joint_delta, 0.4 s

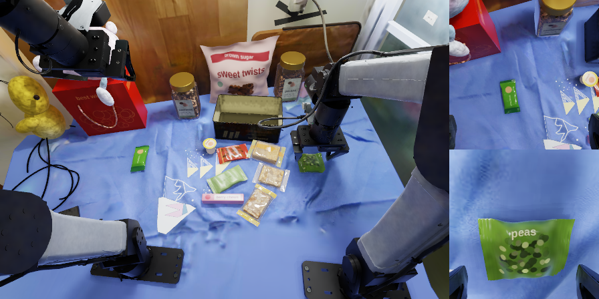R joints 11 100 66 -57 0 6, 290 -177 44, -2 -1 -100, 7 -100 1, 81. L joints 13 75 96 -81 6 12, 275 278 301, 50 1 -86, 0 -100 -1, 98. Camera -76 -2 542, 60 10 -79, 10 -99 -5

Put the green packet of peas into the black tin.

R497503490518498496501
